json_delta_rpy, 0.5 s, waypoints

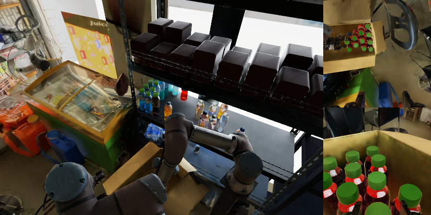R 459 81 -302, 34 65 -68, 89 -46 1, 59. L 313 387 418, 41 -5 -91, 5 100 -3, 57. Camera -67 361 1055, 56 -48 -67, -65 -76 0

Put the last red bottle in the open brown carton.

{"right": {"position": {"x": 46.1, "y": -96.2, "z": 140.1}, "rotation": {"roll": -17.5, "pitch": 9.9, "yaw": -29.9}, "grip": 0.66}, "left": {"position": {"x": 0.0, "y": 0.1, "z": 0.0}, "grip": 0.66}}
